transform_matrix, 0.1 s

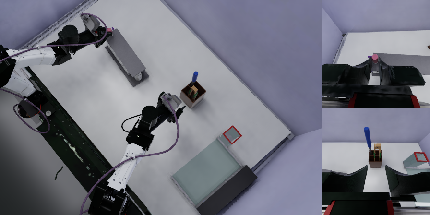R 446 -167 205, 97 2 -23, 2 -100 0, 55. L 438 280 160, 98 -7 -18, -7 -100 2, 19. Camera 199 -348 1356, 15 18 -97, 75 -66 0
right matrix: 0.235 0.018 0.972 0.446 0.003 -1.000 0.017 -0.167 0.972 -0.001 -0.235 0.205; gripper: 0.055
left matrix: 0.180 -0.067 0.981 0.438 0.004 -0.998 -0.069 0.280 0.984 0.017 -0.179 0.160; gripper: 0.019

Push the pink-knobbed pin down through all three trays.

right matrix: 0.236 0.017 0.972 0.446 0.005 -1.000 0.016 -0.167 0.972 0.001 -0.236 0.205; gripper: 0.056
left matrix: 0.155 -0.056 0.986 0.440 0.013 -0.998 -0.058 0.281 0.988 0.022 -0.154 0.153; gripper: 0.000
